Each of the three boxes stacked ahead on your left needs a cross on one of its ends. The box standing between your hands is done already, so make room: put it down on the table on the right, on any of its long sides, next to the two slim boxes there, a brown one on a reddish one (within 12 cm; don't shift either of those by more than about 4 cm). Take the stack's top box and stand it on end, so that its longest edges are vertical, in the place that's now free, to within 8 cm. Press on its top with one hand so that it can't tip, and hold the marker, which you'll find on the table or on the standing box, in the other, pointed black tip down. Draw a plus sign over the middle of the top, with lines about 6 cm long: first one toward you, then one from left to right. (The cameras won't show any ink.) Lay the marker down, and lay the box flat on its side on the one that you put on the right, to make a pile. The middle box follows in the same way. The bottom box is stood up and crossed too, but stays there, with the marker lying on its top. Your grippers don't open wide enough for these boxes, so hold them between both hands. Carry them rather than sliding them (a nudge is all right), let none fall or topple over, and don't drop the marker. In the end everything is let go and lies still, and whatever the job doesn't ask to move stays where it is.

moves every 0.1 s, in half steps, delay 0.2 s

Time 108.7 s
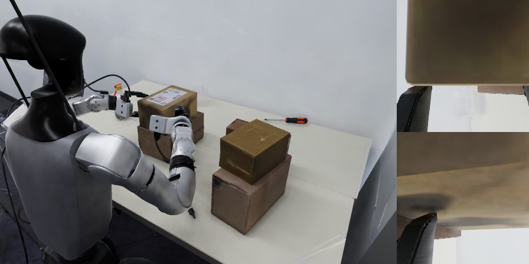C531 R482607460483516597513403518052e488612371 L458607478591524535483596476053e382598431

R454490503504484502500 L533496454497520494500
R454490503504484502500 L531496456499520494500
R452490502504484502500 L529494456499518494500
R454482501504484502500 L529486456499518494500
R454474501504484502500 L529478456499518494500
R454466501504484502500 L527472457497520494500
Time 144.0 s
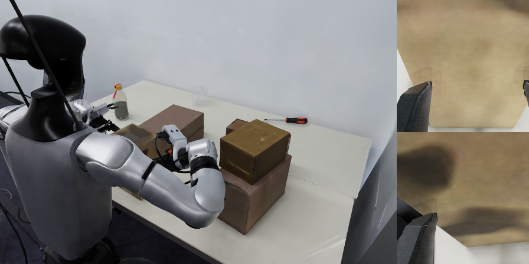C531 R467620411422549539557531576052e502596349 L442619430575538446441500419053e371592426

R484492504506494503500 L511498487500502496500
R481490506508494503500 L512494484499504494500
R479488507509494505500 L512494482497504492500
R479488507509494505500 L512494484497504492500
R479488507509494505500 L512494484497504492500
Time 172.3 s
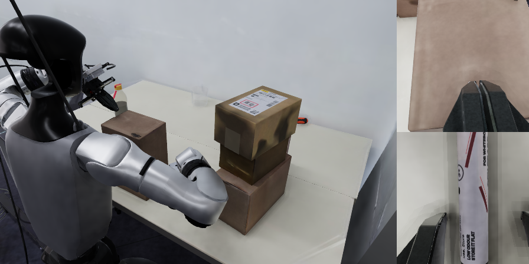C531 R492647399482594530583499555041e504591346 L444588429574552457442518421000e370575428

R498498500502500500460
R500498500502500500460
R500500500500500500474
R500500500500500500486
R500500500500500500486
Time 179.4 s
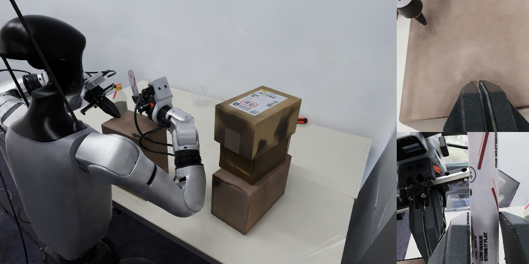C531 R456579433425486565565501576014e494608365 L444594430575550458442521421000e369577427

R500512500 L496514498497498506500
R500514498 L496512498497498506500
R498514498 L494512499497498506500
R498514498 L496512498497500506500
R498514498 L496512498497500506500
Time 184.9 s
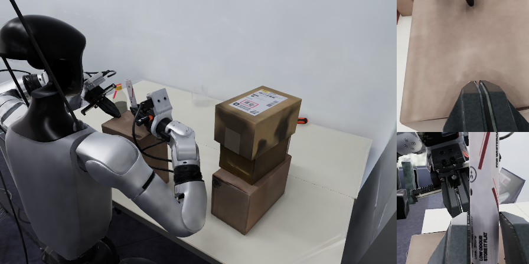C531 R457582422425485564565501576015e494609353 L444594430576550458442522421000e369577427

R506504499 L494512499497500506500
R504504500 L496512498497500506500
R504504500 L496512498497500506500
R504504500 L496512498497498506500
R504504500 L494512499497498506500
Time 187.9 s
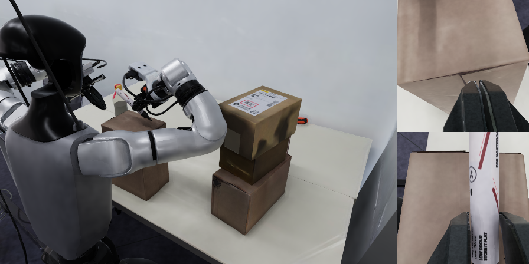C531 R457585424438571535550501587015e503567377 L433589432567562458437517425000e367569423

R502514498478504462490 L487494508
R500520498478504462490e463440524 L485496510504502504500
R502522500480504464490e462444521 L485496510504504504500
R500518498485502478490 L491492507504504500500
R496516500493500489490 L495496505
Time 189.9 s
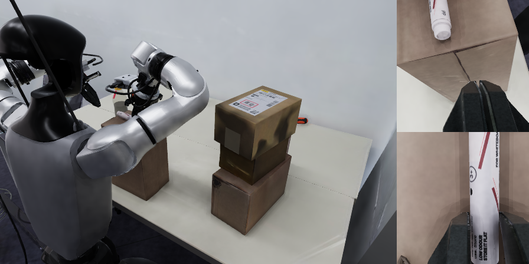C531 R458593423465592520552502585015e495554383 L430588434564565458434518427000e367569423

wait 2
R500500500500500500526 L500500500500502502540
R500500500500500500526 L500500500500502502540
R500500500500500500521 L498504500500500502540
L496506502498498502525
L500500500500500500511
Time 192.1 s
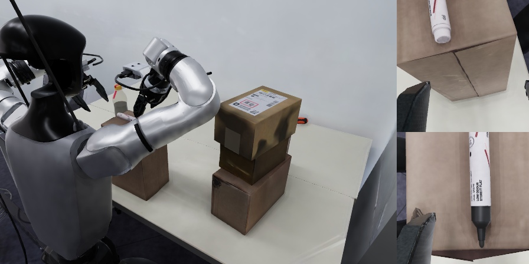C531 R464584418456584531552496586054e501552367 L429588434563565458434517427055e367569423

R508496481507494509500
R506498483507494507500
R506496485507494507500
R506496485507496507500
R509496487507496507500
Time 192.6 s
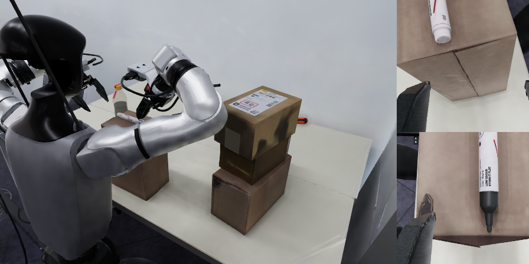C531 R466583414450580534550494586054e503554360 L429588434563565458434517427055e367569423

R505498489505496505500
R501500494 Le500490496
Le500490496
hold
L500504500
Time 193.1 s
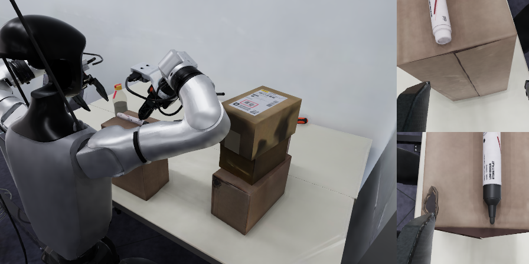C531 R467582413447577536549492587054e503555356 L429587434563566459433518428055e367568423

hold
hold
hold
hold
hold
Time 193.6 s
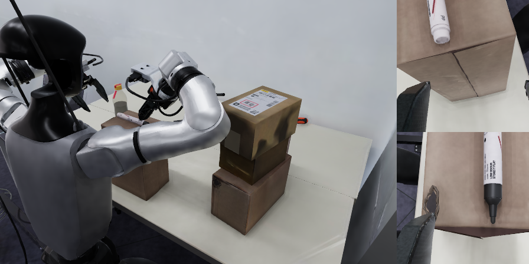C531 R467582412447577536549493587054e503555356 L429588434563565458433517427055e367568423

hold
hold
hold
hold
hold
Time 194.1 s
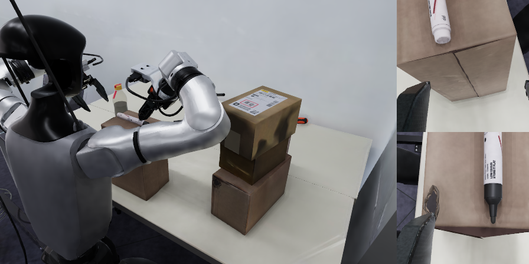C531 R467582412447577536549493587054e503555356 L429588434563565458434517427055e367568423

hold
hold
hold
hold
hold
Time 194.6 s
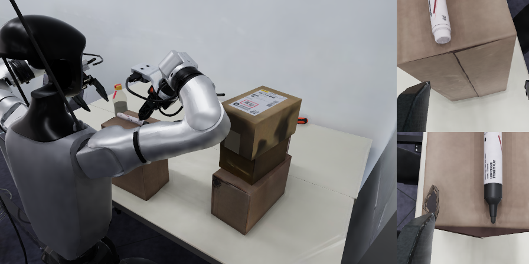C531 R467582412447577536549493587054e503555356 L429588434563565458434517427055e367568423

done
